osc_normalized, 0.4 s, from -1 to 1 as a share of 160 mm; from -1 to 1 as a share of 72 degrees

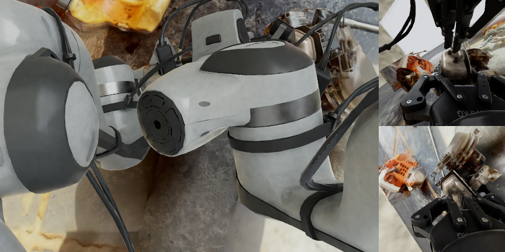R 504 92 189, 60 -27 -75, -56 53 -64, 20. L 524 117 138, 23 -97 1, -81 -20 -55, 64. Camera 153 19 855, 31 29 -90, 8 -96 -28

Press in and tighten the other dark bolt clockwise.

[-0.009, 0.038, -0.024, -0.376, 0.174, 0.474, 0.54, 0.000, 0.000, 0.000, 0.000, 0.000, 0.000, 0.45]
